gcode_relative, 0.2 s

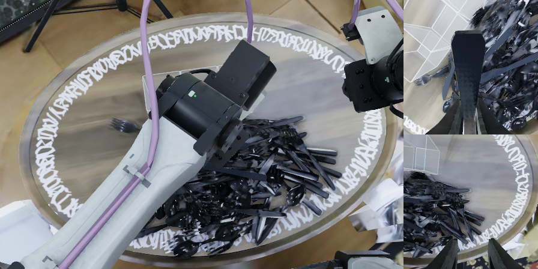R 279 -272 256, 33 3 -94, 8 -100 0, 25. L 278 -40 197, 29 -6 -96, -78 -59 -20, 10. Camera 68 12 805, 32 -7 -95, -21 -98 0

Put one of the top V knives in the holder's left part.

T1 G91 G1 X-0.8 Y3.0 Z-22.1 A-0.4 B4.6 C2.6 S25.0
T2 G91 G1 X10.7 Y4.4 Z7.7 A-2.9 B-2.5 C4.0 S0.0
